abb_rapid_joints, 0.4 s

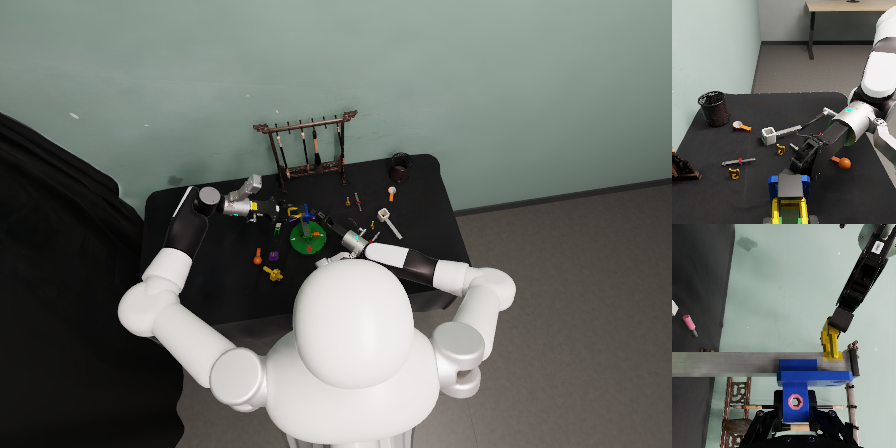R joints 53 36 -87 -94 -29 16 -17, 513 62 198, 69 73 -1, 1 0 100, 22. L joints -86 49 97 -64 -63 -2 -69, 511 145 246, 4 -87 -49, -100 -5 0, 36. Camera -40 21 1267, 43 -2 -90, -10 -99 -2
T_ROB_R: MoveAbsJ [53.3,36.2,-87.0,-93.6,-29.0,16.5,-16.8], vmax, fine, tool0;
T_ROB_R: g_MoveTo 21.7;
T_ROB_L: MoveAbsJ [-86.0,48.5,97.3,-63.6,-63.1,-1.8,-69.0], vmax, fine, tool0;
T_ROB_L: g_MoveTo 35.7;

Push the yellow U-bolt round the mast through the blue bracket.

T_ROB_R: g_MoveTo 0.0;
T_ROB_L: MoveAbsJ [-88.0,47.8,100.9,-64.3,-65.3,-2.4,-67.4], vmax, fine, tool0;
T_ROB_L: g_MoveTo 0.0;
